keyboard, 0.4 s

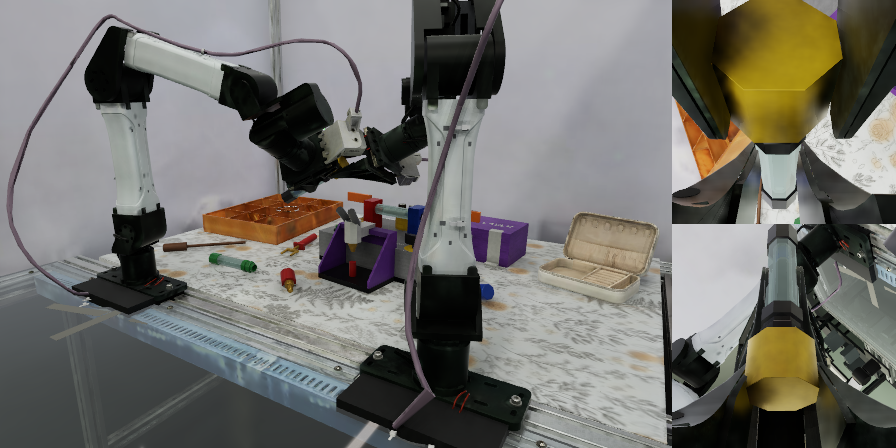R 3 113 844, -79 50 37, 20 76 -61, 35. L -47 147 869, 49 48 73, 20 75 -63, 21. Camera 350, 0 26 97, 100 1 0

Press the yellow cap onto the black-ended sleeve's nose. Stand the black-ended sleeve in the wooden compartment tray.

R> a10 f6 w5 x35 L> f1 w1 x21
